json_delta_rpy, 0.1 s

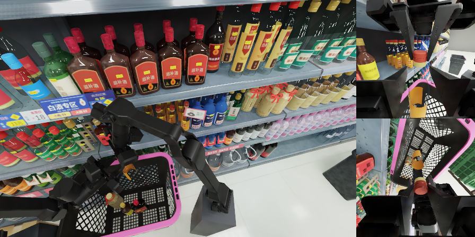R 214 -19 193, -15 31 -94, -90 -44 0, 22. L 210 -14 160, 63 -77 0, -77 -63 1, 47. Camera -104 -198 736, 64 -13 -75, -20 -98 0

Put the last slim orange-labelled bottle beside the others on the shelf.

{"right": {"grip": 0.00}, "left": {"grip": 0.03}}
